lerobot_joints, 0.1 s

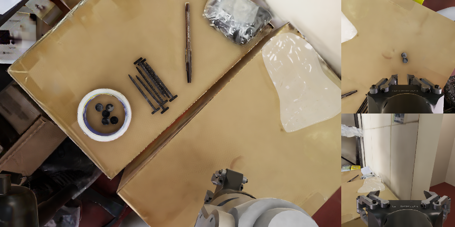R joints -105 57 71 134 42 -33 -22, 420 -342 180, 93 26 -28, 27 -96 1, 102. L joints 125 72 -79 -93 -55 35 57, 451 36 108, -1 -3 -100, -95 31 -1, 22. Camera 593 151 720, -3 -7 -100, 2 -100 7
{"right_j1.pos": -105.0, "right_j2.pos": 57.3, "right_j3.pos": 71.0, "right_j4.pos": 133.6, "right_j5.pos": 42.1, "right_j6.pos": -33.3, "right_j7.pos": -22.5, "right_grip.pos": 100, "left_j1.pos": 125.1, "left_j2.pos": 71.8, "left_j3.pos": -79.1, "left_j4.pos": -92.9, "left_j5.pos": -55.0, "left_j6.pos": 34.7, "left_j7.pos": 56.8, "left_grip.pos": 21}

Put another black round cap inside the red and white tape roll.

{"right_j1.pos": -105.0, "right_j2.pos": 57.3, "right_j3.pos": 71.0, "right_j4.pos": 133.6, "right_j5.pos": 42.1, "right_j6.pos": -33.3, "right_j7.pos": -22.5, "right_grip.pos": 100, "left_j1.pos": 125.2, "left_j2.pos": 72.4, "left_j3.pos": -79.6, "left_j4.pos": -93.6, "left_j5.pos": -57.9, "left_j6.pos": 38.4, "left_j7.pos": 54.5, "left_grip.pos": 22}
